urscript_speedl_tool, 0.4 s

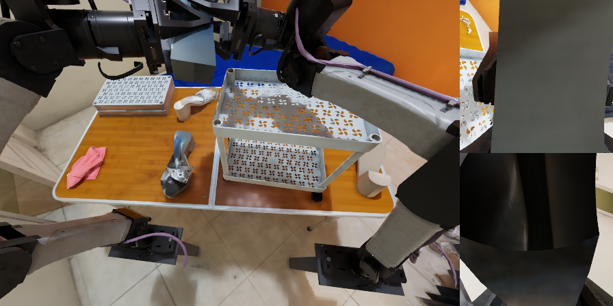R -64 141 345, -97 -24 -5, -24 92 32, 50. L -56 154 311, 94 19 29, 27 -92 -28, 44. Camera 620, -5 86 51, 100 5 0

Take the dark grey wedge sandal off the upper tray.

speedl(in_tool([0.000, -0.002, 0.000, 0.00, 0.00, -0.01]), a=5) # right
rq_move(255) # right
speedl(in_tool([0.000, -0.003, 0.000, 0.01, 0.00, -0.01]), a=5) # left
rq_move(255) # left
